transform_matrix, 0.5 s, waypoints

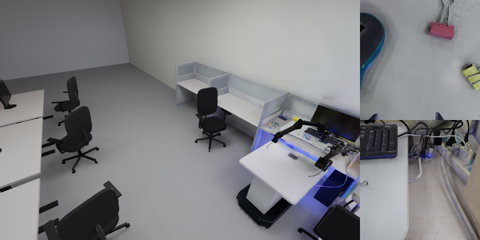R 239 -312 191, 94 -4 -34, -4 -100 0, 70. L 405 -98 130, 25 -40 -88, -75 -66 9, 39. Camera -2172 -513 1573, 46 71 -54, 84 -55 0
right matrix: 0.336 -0.039 0.941 0.239 -0.015 -0.999 -0.036 -0.312 0.942 -0.002 -0.336 0.191; gripper: 0.070
left matrix: 0.616 -0.746 0.254 0.405 -0.634 -0.661 -0.402 -0.098 0.468 0.086 -0.880 0.130; gripper: 0.039

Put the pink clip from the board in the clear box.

right matrix: 0.335 -0.038 0.941 0.239 -0.014 -0.999 -0.035 -0.313 0.942 -0.001 -0.335 0.190
left matrix: 0.407 -0.857 0.315 0.419 -0.676 -0.515 -0.527 -0.160 0.614 0.002 -0.789 0.112; gripper: 0.040
